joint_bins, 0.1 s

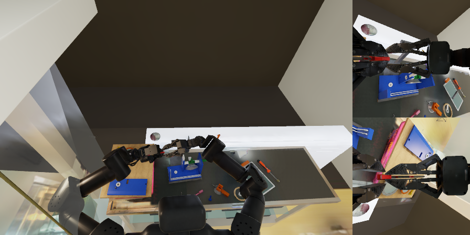R joints -67 -36 59 -98 -21 17 57, 506 61 232, 9 82 -57, 88 21 43, 28. L joints -68 59 -51 -133 38 61 -33, 490 82 252, 47 -56 -68, -88 -20 -44, 10. Camera -85 24 1179, 68 -4 -73, -3 -100 2

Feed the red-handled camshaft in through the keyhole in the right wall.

128 128 128 128 128 128 128 0 128 128 128 128 128 128 128 0
